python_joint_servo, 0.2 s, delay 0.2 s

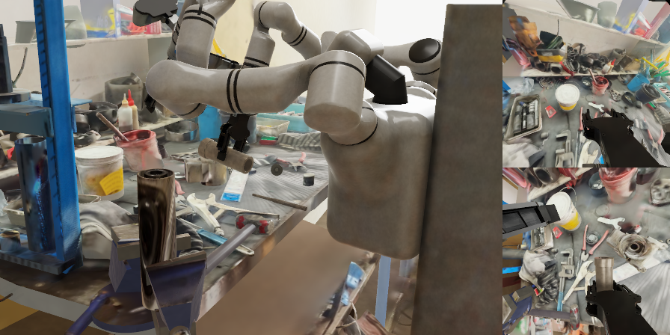R joints 83 87 -103 -81 -101 -101 251, 360 15 104, 14 31 -94, 3 -95 -31, 45. L joints -77 -85 75 96 130 116 -228, 476 98 229, 63 -25 -74, -12 -97 23, 62. Camera -332 928 429, 54 -79 -30, -82 -57 0
right.servo_j([1.455, 1.515, -1.790, -1.407, -1.766, -1.770, 4.378])
right.gripper.move(0.045)
left.servo_j([-1.346, -1.484, 1.302, 1.679, 2.261, 2.027, -3.987])
left.gripper.move(0.062)

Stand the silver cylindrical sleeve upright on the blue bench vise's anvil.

right.servo_j([1.338, 1.472, -1.727, -1.551, -1.754, -1.681, 4.118])
right.gripper.move(0.000)
left.servo_j([-1.337, -1.420, 1.227, 1.631, 2.105, 2.071, -4.038])
